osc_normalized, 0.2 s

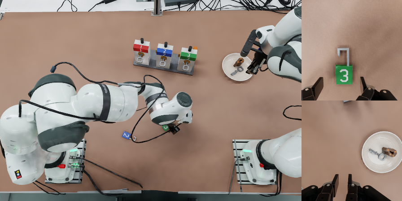R 371 -431 264, 0 -1 -100, 86 -51 1, 22. L 145 -37 23, -11 14 -98, -79 -62 1, 72. Camera -43 32 1043, 32 2 -95, 0 -100 -2

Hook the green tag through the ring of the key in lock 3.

[0.000, 0.000, 0.000, 0.000, 0.000, 0.000, 0.50, 0.003, 0.001, -0.014, 0.000, 0.000, 0.000, -0.61]
